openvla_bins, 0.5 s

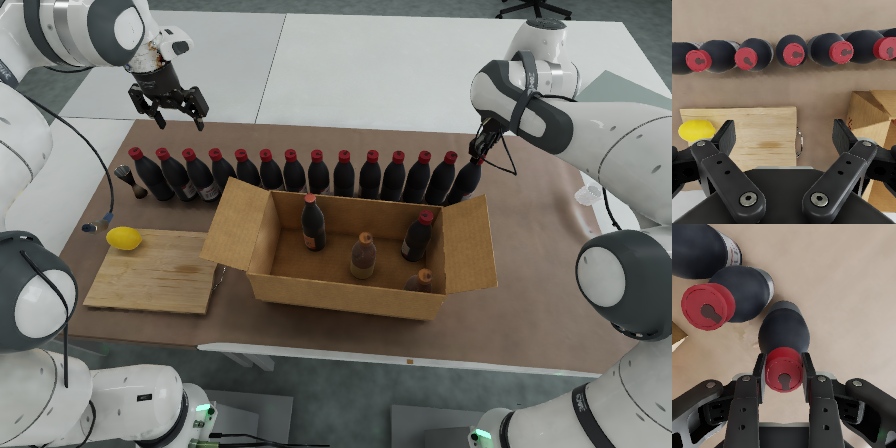R 384 -181 899, -1 55 84, 76 -54 36, 31. L -353 -221 771, 1 53 85, 100 7 -5, 87. Camera 871, -1 -52 -85

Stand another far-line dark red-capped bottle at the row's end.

128 128 128 128 128 128 0 128 128 128 128 128 128 255
